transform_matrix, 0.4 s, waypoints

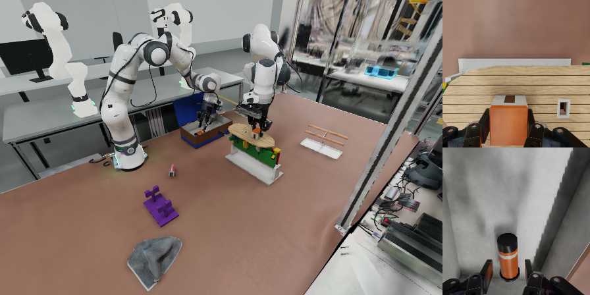R 31 -43 92, 10 -45 -89, 98 22 0, 42. L 465 12 228, -1 0 -100, -100 -7 1, 43. Camera 1050 -716 775, -63 52 -58, 64 77 0
right matrix: -0.197 0.975 0.099 0.031 0.865 0.220 -0.452 -0.043 -0.462 -0.003 -0.887 0.092; gripper: 0.042
left matrix: 0.072 -0.997 -0.009 0.465 -0.997 -0.072 0.004 0.012 -0.004 0.009 -1.000 0.228; gripper: 0.043

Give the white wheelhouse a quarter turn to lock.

right gripper: 0.043
left matrix: -0.114 -0.993 -0.008 0.465 -0.993 0.114 0.004 0.012 -0.003 0.009 -1.000 0.213; gripper: 0.030
